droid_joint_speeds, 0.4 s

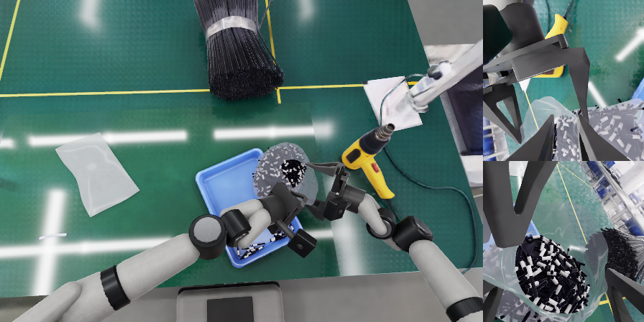R joints -30 59 -47 -77 12 -48 -24, 495 -214 200, 50 82 -29, 74 -24 62, 85. L joints -50 21 -70 -94 -21 1 -27, 442 -188 224, 22 -78 -59, -49 43 -76, 20. Camera 340 -22 852, 32 -6 -95, -8 -100 3

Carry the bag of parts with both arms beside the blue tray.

[0.04, -0.18, 0.19, 0.33, 0.01, 0.00, -0.04, 0.28, 0.06, -0.48, 0.26, 0.79, -0.16, -0.64, -0.15, 0.90]
